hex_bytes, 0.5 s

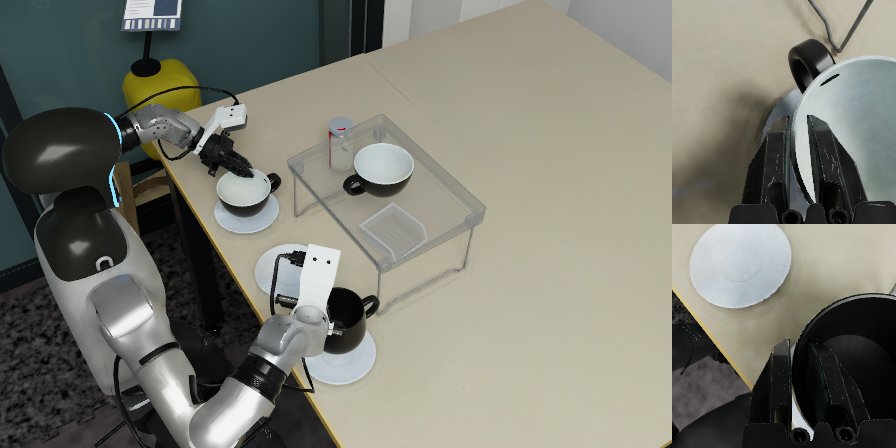R -28 895 663, 6 61 79, 98 12 -17, 10. L -168 945 1020, 77 63 -7, 4 -16 -99, 10. Camera 1020, 0 73 68, 100 -1 0

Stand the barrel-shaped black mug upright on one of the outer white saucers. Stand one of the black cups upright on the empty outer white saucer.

7447FD86F7FC7E47E7FFF7EF8038037FD7F8802FFF
